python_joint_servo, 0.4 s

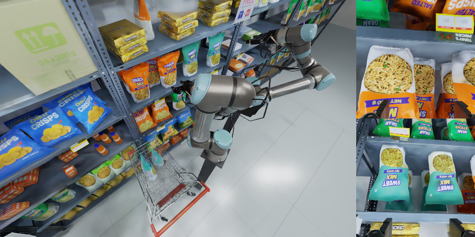R joints 129 -159 123 -103 -138 31, 131 -283 393, 87 -25 -42, 28 96 -1, 79. L joints 23 -93 152 -211 -38 -22, 462 101 140, 94 -18 -30, 19 98 2, 88. Camera 5 788 844, 32 -50 -81, -84 -54 0
right.servo_j([2.250, -2.783, 2.140, -1.805, -2.408, 0.545])
right.gripper.move(0.079)
left.servo_j([0.406, -1.620, 2.659, -3.677, -0.659, -0.384])
left.gripper.move(0.088)

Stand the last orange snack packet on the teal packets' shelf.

right.gripper.move(0.080)
left.servo_j([0.336, -1.815, 2.713, -3.543, -0.535, -0.431])
